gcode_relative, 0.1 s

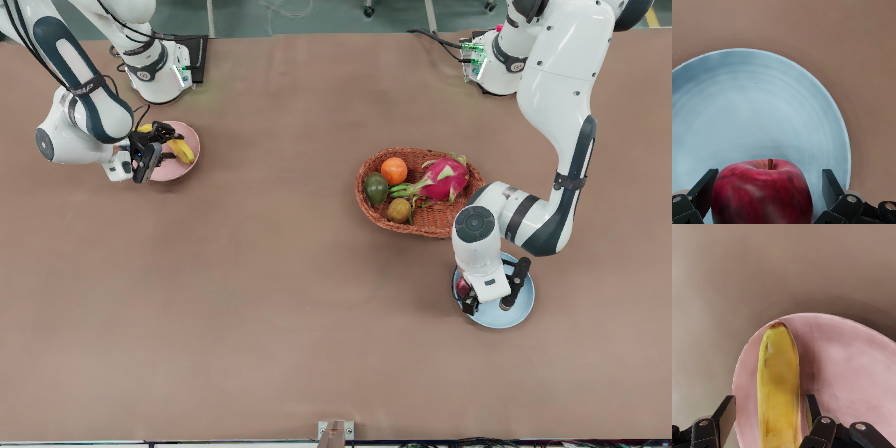R 240 -446 41, -45 43 -78, 56 -54 -63, 59. L 675 370 32, 18 29 -94, 87 -49 2, 83. Camera 862 33 1045, -35 -2 -94, 1 100 -2

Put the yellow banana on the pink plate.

T1 G91 G1 X4.8 Y-2.8 Z20.3 A-0.1 B0.1 C-0.3 S58.2
T2 G91 G1 X-2.0 Y-2.8 Z25.8 A0.3 B1.1 C-2.4 S82.7
